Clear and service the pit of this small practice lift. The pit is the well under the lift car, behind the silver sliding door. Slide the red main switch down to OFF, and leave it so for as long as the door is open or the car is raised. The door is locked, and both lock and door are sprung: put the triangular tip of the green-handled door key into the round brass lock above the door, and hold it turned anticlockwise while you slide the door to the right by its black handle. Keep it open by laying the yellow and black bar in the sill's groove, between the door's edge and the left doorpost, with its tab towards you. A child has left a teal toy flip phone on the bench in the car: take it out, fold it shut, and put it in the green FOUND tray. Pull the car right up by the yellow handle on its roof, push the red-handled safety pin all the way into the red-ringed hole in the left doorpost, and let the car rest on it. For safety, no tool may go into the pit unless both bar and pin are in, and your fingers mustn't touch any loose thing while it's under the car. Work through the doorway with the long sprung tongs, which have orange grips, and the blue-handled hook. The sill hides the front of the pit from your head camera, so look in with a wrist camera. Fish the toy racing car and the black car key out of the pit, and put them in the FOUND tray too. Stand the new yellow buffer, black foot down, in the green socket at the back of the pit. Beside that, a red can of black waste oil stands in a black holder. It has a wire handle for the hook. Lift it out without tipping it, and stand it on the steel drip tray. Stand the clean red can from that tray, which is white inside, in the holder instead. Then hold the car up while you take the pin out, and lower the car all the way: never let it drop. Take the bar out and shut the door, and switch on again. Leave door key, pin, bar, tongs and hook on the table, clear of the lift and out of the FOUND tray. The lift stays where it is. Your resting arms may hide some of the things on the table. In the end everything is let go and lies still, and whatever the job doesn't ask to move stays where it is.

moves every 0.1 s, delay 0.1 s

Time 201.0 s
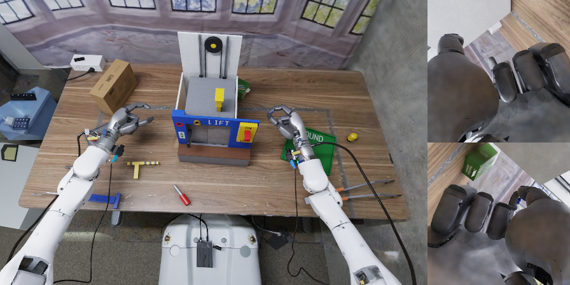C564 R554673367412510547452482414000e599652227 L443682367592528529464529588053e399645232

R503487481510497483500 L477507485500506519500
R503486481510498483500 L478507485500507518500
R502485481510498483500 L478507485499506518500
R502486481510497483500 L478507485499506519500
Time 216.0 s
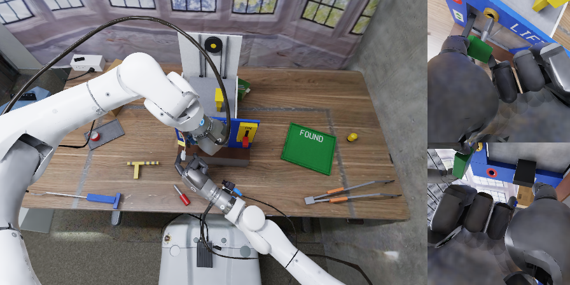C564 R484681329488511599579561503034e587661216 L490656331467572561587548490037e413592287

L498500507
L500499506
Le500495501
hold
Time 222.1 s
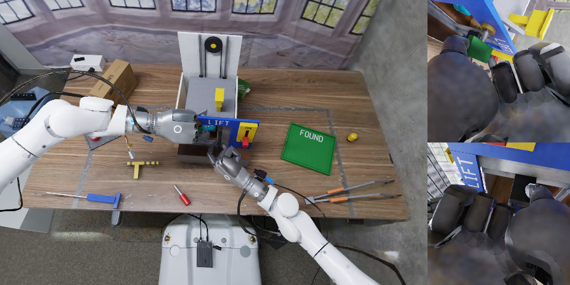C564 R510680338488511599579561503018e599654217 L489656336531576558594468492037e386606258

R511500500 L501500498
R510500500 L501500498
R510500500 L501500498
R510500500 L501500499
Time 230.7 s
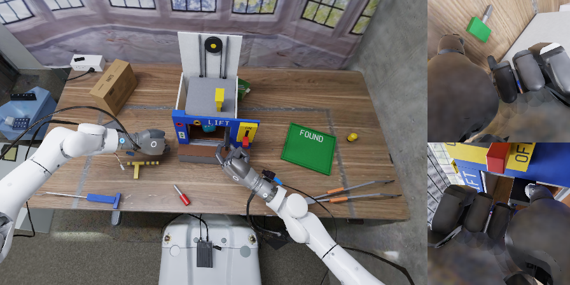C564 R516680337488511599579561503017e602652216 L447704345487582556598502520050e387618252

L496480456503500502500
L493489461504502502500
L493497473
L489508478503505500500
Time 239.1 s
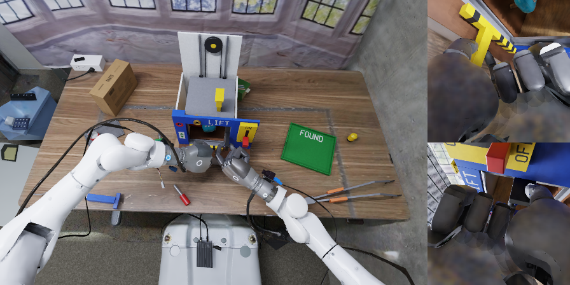C564 R516680337488511599579561503017e602652216 L491692331504574567600501494014e400636252

L501498501
L501498501
L501498501
hold
L500500507501501499490
L500501512502501498490
L498504516502501499490
L498505516501501499490
L499503511
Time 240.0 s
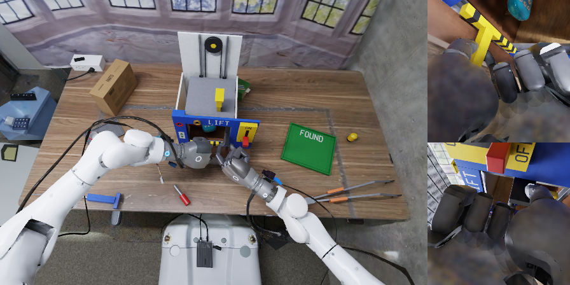C564 R516680337488511599579561503017e602652216 L491692336507572569600498492014e400636254

L500506506501501500490
L500510505
L499509502
L499507501
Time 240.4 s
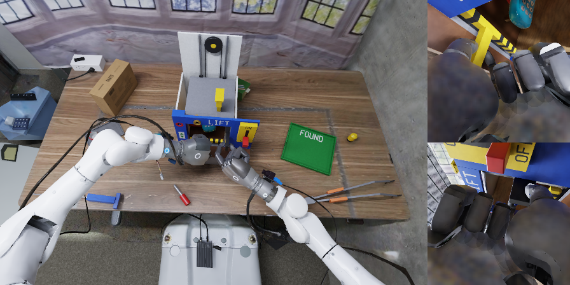C564 R516680337488511599579561503017e602652216 L490695339508572569600498491014e401635255

L499507501
L499507501
L500505500
L500503500
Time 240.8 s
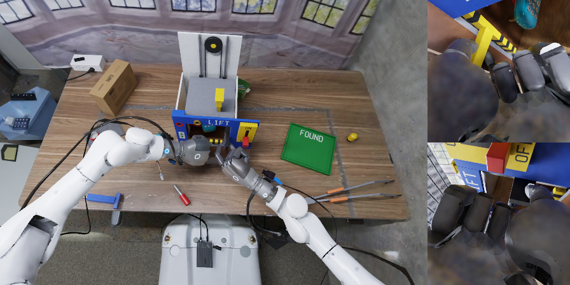C564 R516680337488511599579561503017e602652216 L490697340508572569600498491014e401635255

R499500500
R497500501
R495500501
R493500501
R495500500
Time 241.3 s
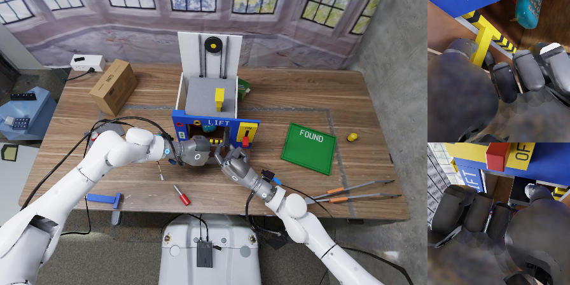C564 R515680337488511599579561503017e602652216 L490697340508572569600498491014e401636255

R497500500
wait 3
R499500500500500500527 L500500500500500499525
R499500500500500500527 L500500500500500499525
R499500500500500500519 L500500500500500500518
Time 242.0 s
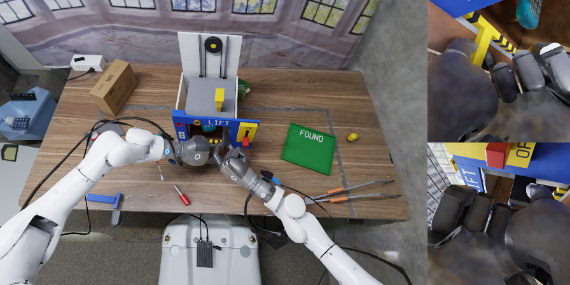C564 R515680337488511599579561503028e601653216 L490697340508571570600498491023e401636255

hold
L498501499
L499501499
hold
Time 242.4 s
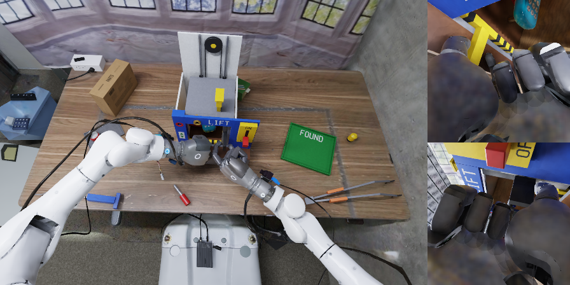C564 R514680338488511599579561503039e601653216 L491697340508571570600498491033e401636254

L497492491501500499500
L495484483
R501500492 L494475479505500497500
R502499484500500499500 L493471478508500495500
R503499482 L493475478507501496500
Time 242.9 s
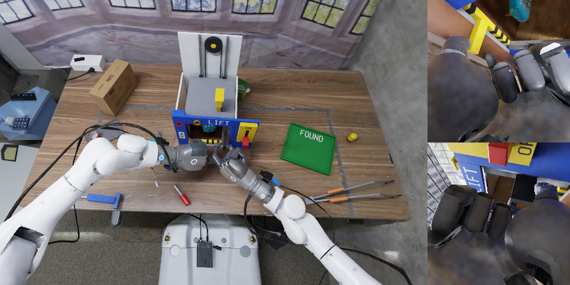C564 R514680336488510599579561503039e602652215 L488691333510569572599495491033e395633247

R502499481499501495500 L490477479509501495500
R502500480499503492500 L488474479511501493500
R501499480500502493500 L487479477510501494500
R500501481499503490500 L480486479512501493500
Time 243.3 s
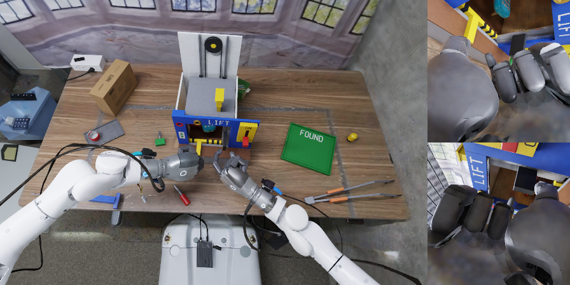C564 R515679329492512599584555501039e607648210 L483681325515557580599489489033e385626233

R500503482499505485500 L472493480514501492500
R498499487499503490500 L479502485507500496500
R497499489499502491500 L478511491505500496500e499502474
R499501491499504488500 L473509497510500494500e504516469
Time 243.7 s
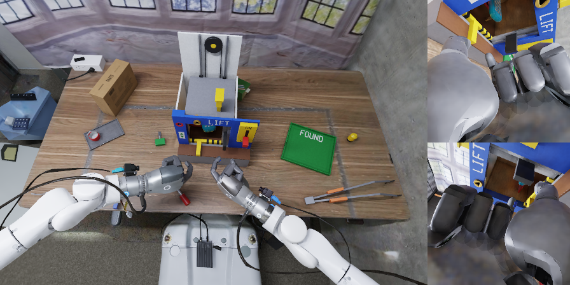C564 R515680323499514599591540495039e611644207 L475679319521543588597482486033e378616220

R497500490499503490500 L470514498508498494500
R487500497499503488500 L473513498507498495500
R480504504499504483500 L473512500509499495500
R473499513500503486500 L483508500505499497500e508518486
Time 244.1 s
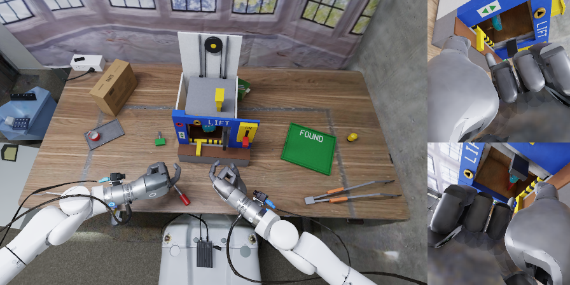C564 R513683321509515598597521488039e610645208 L464683319523529593596477483033e380621211

R472496517500502491500e478519534 L494504500e506511491
R476497517500502493500e481513535 L500495502
R480497514500500494500 L501495502
R487498508500500496500 L502497500
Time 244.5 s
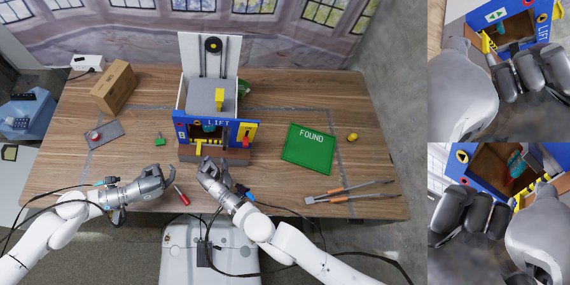C564 R504683327514515598599506485039e602652219 L461685319522528594596477484033e382625208

R492499508500501497500 L502497500
R492502507500501497500e494501519 L501497500
R492501507500500497500e496499521 L501498500
R493501507500500497500
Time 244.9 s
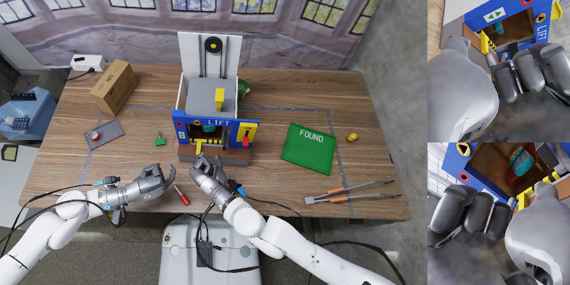C564 R500683329516514598599502484039e598654225 L461685319522527594596476484033e382625207

R494501507500501497500
R494501505
R494501505500500498500e496498515
R496501505e498497516
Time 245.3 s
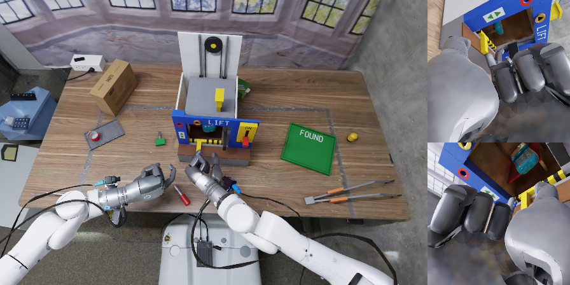C564 R497684331517514598599498483039e596654230 L461685319522527594596476484033e382625207

R498500503 Le502504498
R501501502 Le502504498
R501502500
R501502500
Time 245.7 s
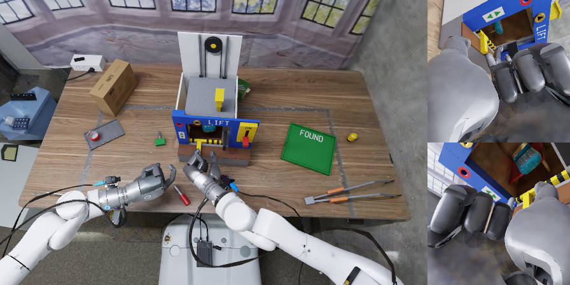C564 R496683332517513598599497483039e595654233 L461685319523527594596476484033e382626207

R501502500
R501502501
hold
hold
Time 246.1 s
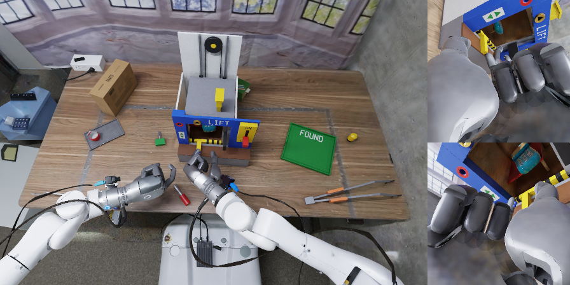C564 R497684332517514598599497483039e595654233 L461684319522527594596476484033e382626207

hold
hold
R500499515500500499528
R501500530500500499528
R503497527501501499513
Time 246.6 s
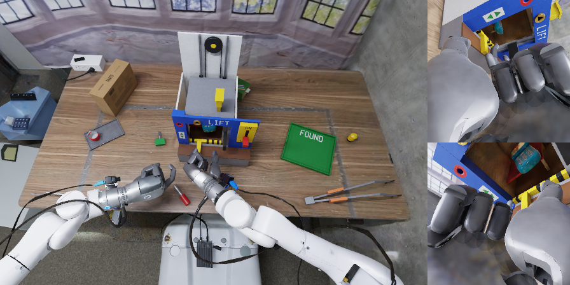C564 R496685335516514598599496484059e595653235 L461685319522527594596476484033e382626207

R503496528
R501498529
R503497532e497493521
R502497522e499494516
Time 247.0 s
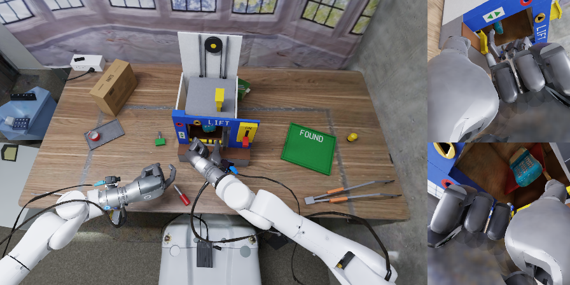C564 R497685346517514597598496483066e592652241 L461685319522527594596476484033e382626207

R501497517
R500499515
R500499514
R500499512
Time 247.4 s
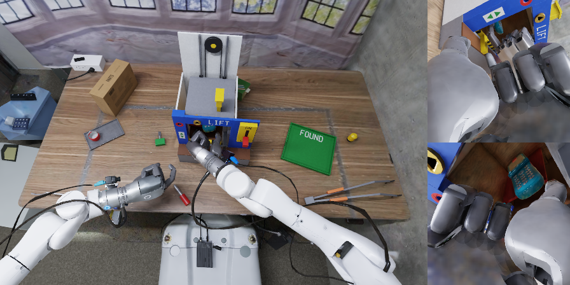C564 R498684353517514598598496483066e592651246 L461685319522527594596476484033e382626207

R500499508500499500500
R499498507500497500500
R498498508500495501500
R499499509500495500500
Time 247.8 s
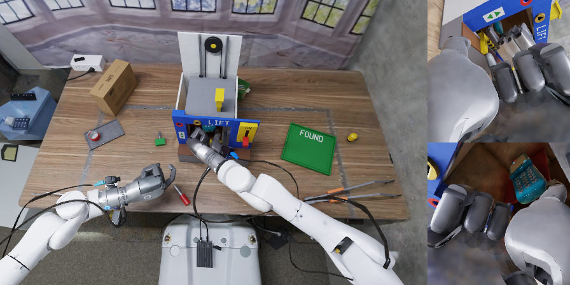C564 R497684356514514598599496486066e592649248 L461685319522527594596476484033e382626207

R499500506501495500500
R497500504501494500500
R499501502500497499500
R501500502
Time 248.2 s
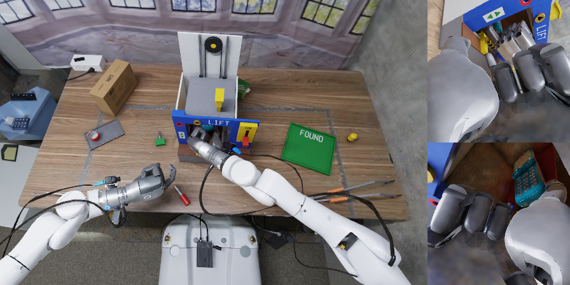C564 R496684358507514599600496494066e594647249 L461685319522527594596476484033e382626207

hold
hold
hold
R500499500500500500460
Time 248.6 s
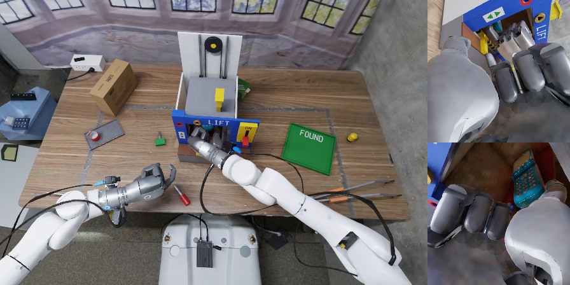C564 R496684358507514599600496494066e594647250 L461685319522527594596476484033e382626207

R500499500500500500460
R500499500500500500460
R500499500500500500460
R500499500500500500460
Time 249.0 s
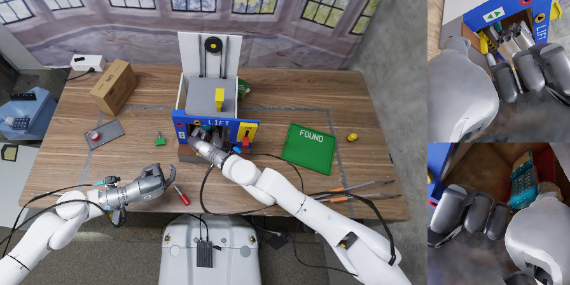C564 R496685358507514599600496494048e594647250 L461685319522527594596476484033e382626207

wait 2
R500500499500502501490
R501500497500504501490
R501500494500506500490
R500500493500507500490
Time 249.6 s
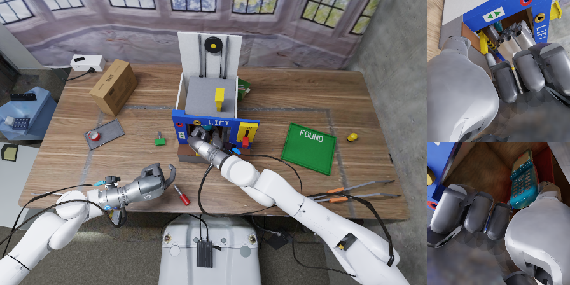C564 R497684358511513599599496490048e593648249 L461685319522527594596476484033e382626207

R498500492500506501490
R499501493500505501490
R499501496499503500490
R499501498
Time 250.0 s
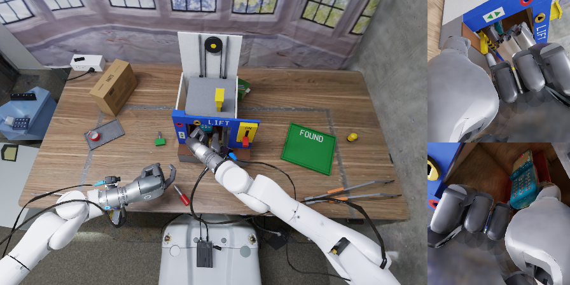C564 R497684356518513597598496482048e590651247 L461685319522527594596476484033e382626207

hold
hold
hold
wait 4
R500500500500500500517
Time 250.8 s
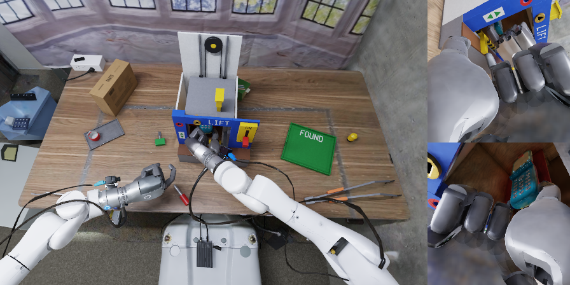C564 R497684356519514597598496481048e589651247 L461685319522527594596476484033e382626207

R500500500500500500517
R500500500500500500513
hold
hold
